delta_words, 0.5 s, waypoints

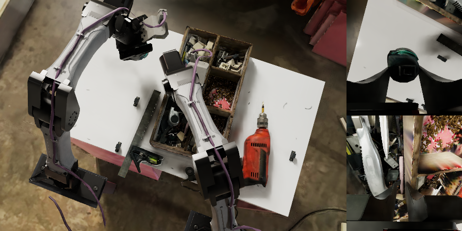R 49 1050 262, 24 97 10, 93 -20 -32, 18. L -114 994 443, 45 89 5, 14 -1 -99, 57. Camera 1112, 0 97 23, 100 0 0

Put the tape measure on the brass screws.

R right 32 up 63 near 14 tipaway 4 tipleft 1 close 1 L right 21 near 9 cw 2 tipright 1 close 41
